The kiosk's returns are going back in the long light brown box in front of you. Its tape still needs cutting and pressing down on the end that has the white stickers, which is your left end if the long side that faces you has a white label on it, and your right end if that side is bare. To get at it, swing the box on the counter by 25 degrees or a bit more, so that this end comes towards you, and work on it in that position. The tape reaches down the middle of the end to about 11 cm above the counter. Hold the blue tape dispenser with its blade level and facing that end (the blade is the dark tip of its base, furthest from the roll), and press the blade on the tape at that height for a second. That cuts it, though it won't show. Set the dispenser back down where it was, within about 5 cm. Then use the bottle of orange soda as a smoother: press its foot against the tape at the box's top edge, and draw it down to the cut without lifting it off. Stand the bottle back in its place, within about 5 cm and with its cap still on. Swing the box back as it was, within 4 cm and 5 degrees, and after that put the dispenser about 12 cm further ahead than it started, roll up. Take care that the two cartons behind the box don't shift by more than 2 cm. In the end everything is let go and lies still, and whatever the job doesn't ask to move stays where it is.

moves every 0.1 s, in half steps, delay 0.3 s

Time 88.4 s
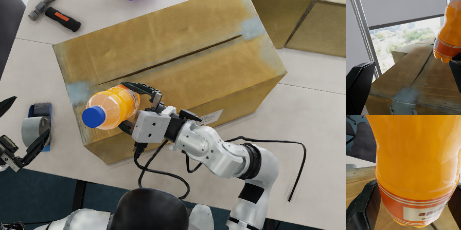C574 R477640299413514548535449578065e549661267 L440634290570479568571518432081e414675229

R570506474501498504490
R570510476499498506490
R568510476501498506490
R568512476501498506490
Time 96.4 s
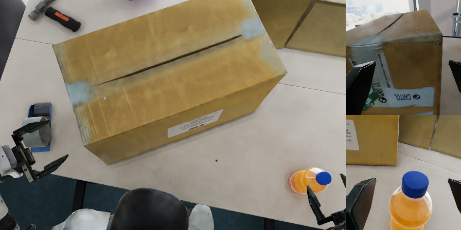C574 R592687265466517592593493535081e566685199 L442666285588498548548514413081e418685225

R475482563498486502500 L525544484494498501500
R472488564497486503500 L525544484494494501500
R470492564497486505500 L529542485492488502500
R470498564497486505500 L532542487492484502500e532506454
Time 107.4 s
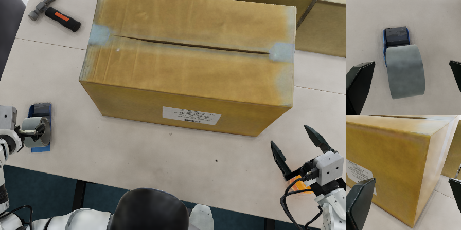C574 R567668288457514589590500543083e572680207 L406703304505578563600497496082e413672237

L484512485494486501500
L486512485494488501500e498490490
L491508490496492501500e498486490
L495502497
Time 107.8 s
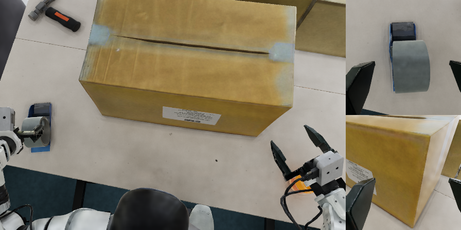C574 R567668288457514589590500543083e572680207 L404704302500579561600497504082e413673238

L497498505
L494500499
L496502499
L495502497
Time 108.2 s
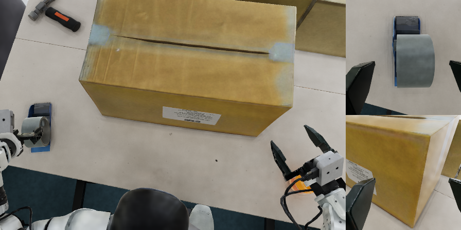C574 R567668288457514589590500543083e572680207 L404705301498580559600498507082e413672236

L495502497
L498502498
hold
hold
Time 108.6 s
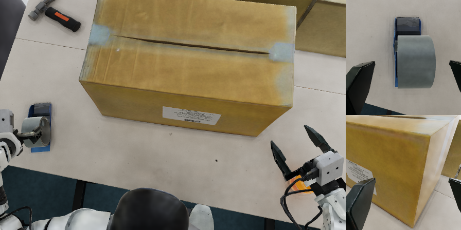C574 R567668288457514589590500543083e572680207 L403705301497580559600498508082e413672237

L501518514
L502536528
L500548535
L497550531
L495542522
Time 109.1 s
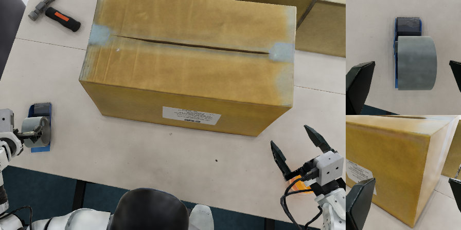C574 R567668288457514589590500543083e572680207 L403706302497580560600498508082e413672237

L496536517
L497528515
L497524515
L498520511
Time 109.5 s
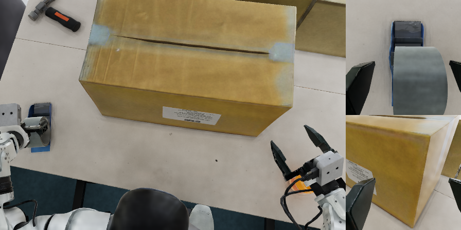C574 R567668288457514589590500543083e572680207 L403714308498580560600497508082e413674241

L498514509
L500512508
L498512511
L498512511
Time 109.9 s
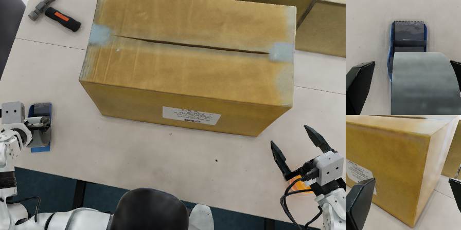C574 R567668288457514589590500543083e572680207 L403718310497581559600497509082e414675244

L497510507
L499504504498502502460
L501500504498502502460
L501498504500502502460
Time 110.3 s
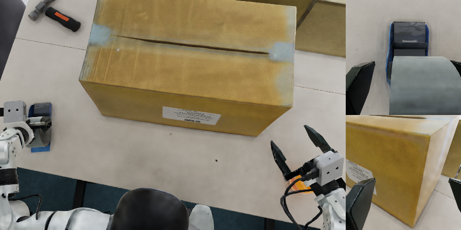C574 R567668288457514589590500543083e572680207 L403720312497581559600497509082e414675245

L500498502500500502460
L501498504500500502460
L501498504500500502460
hold
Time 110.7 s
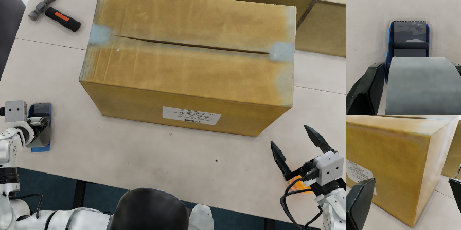C574 R567668288457514589590500543083e572680207 L403721312497581558600497508057e414675246

hold
hold
L502482508
L503464512
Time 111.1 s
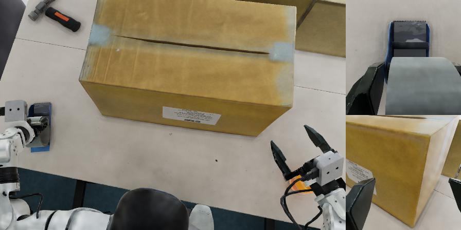C574 R567668288457514589590500543083e572680207 L403721312497581558600498508057e414675246

L508458535502496500490
L512458555502492498490
L513478567498488498490
L507508556490486500490
L503530549486486501490
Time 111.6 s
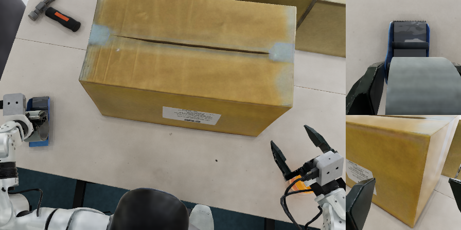C574 R567668288457514589590500543083e572680207 L404714317496580560600499508057e415673250

L494540538485488506490
L492534527487490507490
L490532521492492508490
L492528520495494505490
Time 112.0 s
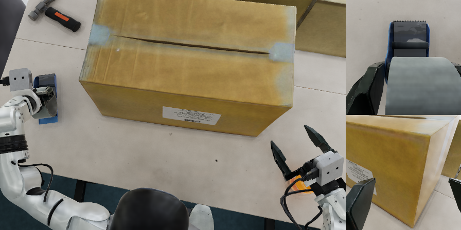C574 R567668288457514589590500543083e572680207 L410711332496579561599495513057e421672264

L496524519
L496518517
L497514513
L500506510
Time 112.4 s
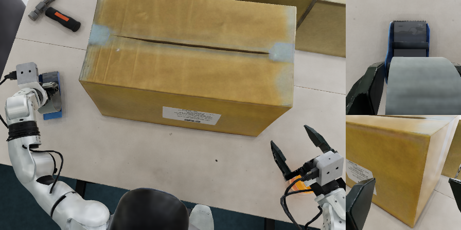C574 R567668288457514589590500543083e572680207 L410717336493581557598497517057e426673272

L499506506
L501508506500500502490
L504512509
L504512509
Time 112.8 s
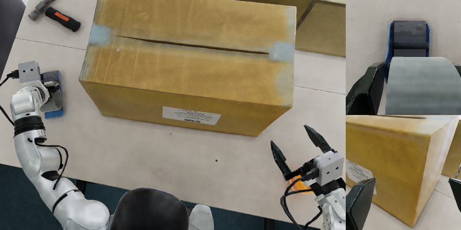C574 R567668288457514589590500543083e572680207 L409719338491582557598498519057e429673275

L504506507
L505506503
L506504501
L506506501
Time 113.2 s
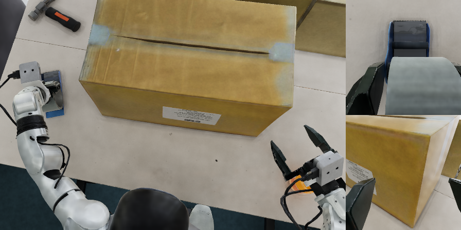C574 R567668288457514589590500543083e572680207 L409721339491581558598497520057e430674275

L506506501
L506506501
L506504499
L506504499
L506504499
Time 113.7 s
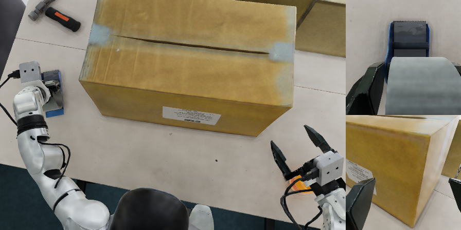C574 R567668288457514589590500543083e572680207 L409721339490581558598498519057e430674276

L503504497
L504504499
L502502498
L502502498
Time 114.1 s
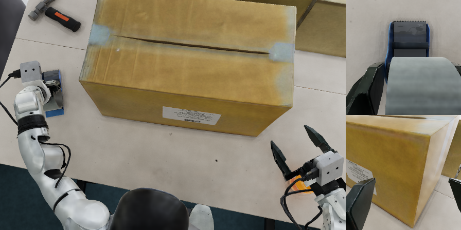C574 R567668288457514589590500543083e572680207 L409721339490581558598499519057e430674276

hold
hold
L502502498498500500526
L502502498500500500526
L500486492500500502520
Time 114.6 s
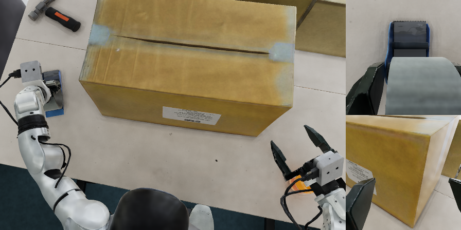C574 R567668288457514589590500543083e572680207 L409721339489581558598499519057e430674276

L496460493505498503500
L502444481
L507434476
L510424471
